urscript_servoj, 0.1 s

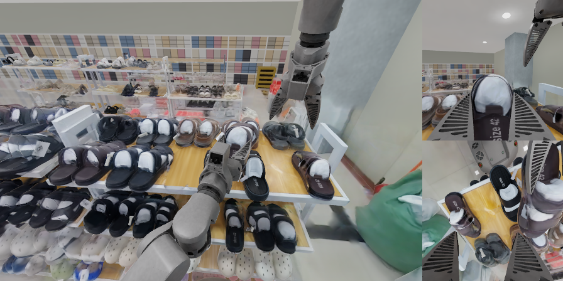R joints 86 -31 -152 -103 22 19 62, 406 -238 265, 27 -15 -95, 50 87 0, 118. L joints 84 20 38 -137 -7 22 23, 396 -61 189, 93 -37 3, -37 -93 1, 82. Base. Camera -100 26 515, 84 0 -55, 0 -100 0
servoj([1.4969, -0.5477, -2.6598, -1.7936, 0.3913, 0.3360, 1.0877]) # right
rq_move(5) # right
servoj([1.4601, 0.3559, 0.6606, -2.3872, -0.1294, 0.3771, 0.4000]) # left
rq_move(80) # left
set_base([0.000, 0.000, 0.0000])

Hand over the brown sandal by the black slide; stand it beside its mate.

rq_move(0) # right
servoj([1.4170, 0.3160, 0.7207, -2.3436, -0.1055, 0.3940, 0.3992]) # left
rq_move(166) # left
set_base([0.000, 0.000, -0.0002])
